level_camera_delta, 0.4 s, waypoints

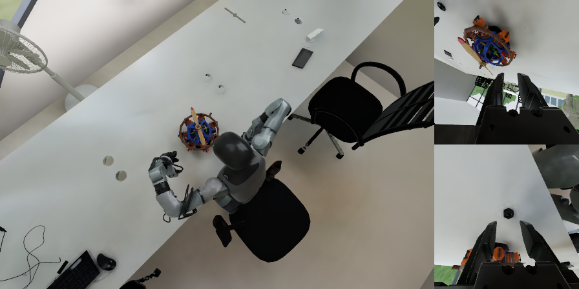R 136 1187 386, -25 97 -1, 0 -1 -100, 39. L -224 1035 286, 15 76 64, -93 32 -16, 22. Camera 1235, -1 95 30, 100 1 0

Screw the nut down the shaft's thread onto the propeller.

R500499498499499501501 L500500500500500500501
